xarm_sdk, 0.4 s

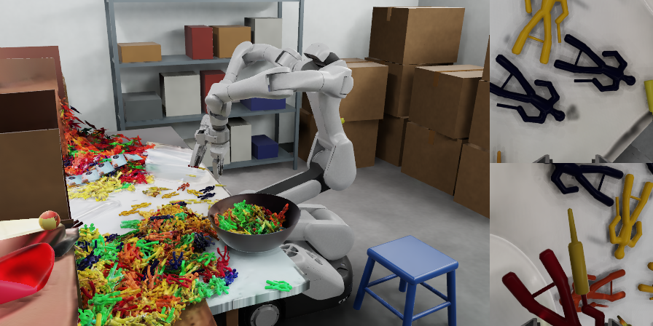R 500 -220 94, 46 24 -85, 56 66 49, 38. L 444 -25 107, -6 -27 -96, -62 -74 25, 22. Camera 975 1743 833, -33 -88 -34, -94 35 0
right.set_servo_cartesian([499.8, -219.6, 94.2, 149.9, 9.7, 133.9])
right.set_gripper_position(268)
left.set_servo_cartesian([443.5, -25.0, 106.7, 165.7, -6.9, -38.2])
left.set_gripper_position(159)

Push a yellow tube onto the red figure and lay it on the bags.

right.set_servo_cartesian([510.1, -281.8, 91.8, 159.0, 11.5, 138.1])
right.set_gripper_position(218)
left.set_servo_cartesian([442.6, 29.6, 76.1, 175.5, -4.0, -36.8])
left.set_gripper_position(167)
